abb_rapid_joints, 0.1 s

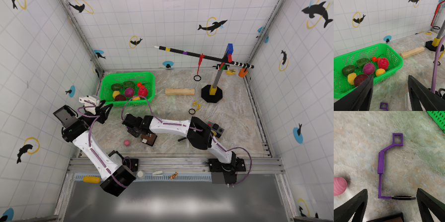R joints 73 130 110 -37 14 10, 208 226 87, 39 42 -82, 83 -55 11, 60. L joints 45 48 60 -58 67 44, 225 314 321, 84 -46 -27, -48 -88 0, 42. Camera -177 1 945, 50 4 -87, 1 -100 -4
T_ROB_R: MoveAbsJ [72.9,130.5,109.9,-37.3,13.5,10.3], vmax, fine, tool0;
T_ROB_R: g_MoveTo 60.3;
T_ROB_L: MoveAbsJ [44.6,48.2,59.5,-58.1,66.9,44.5], vmax, fine, tool0;
T_ROB_L: g_MoveTo 41.8;

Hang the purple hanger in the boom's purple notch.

T_ROB_R: MoveAbsJ [74.2,133.8,112.1,-35.6,13.6,12.3], vmax, fine, tool0;
T_ROB_R: g_MoveTo 60.1;
T_ROB_L: MoveAbsJ [45.3,46.3,59.5,-60.1,68.4,45.3], vmax, fine, tool0;
T_ROB_L: g_MoveTo 42.3;
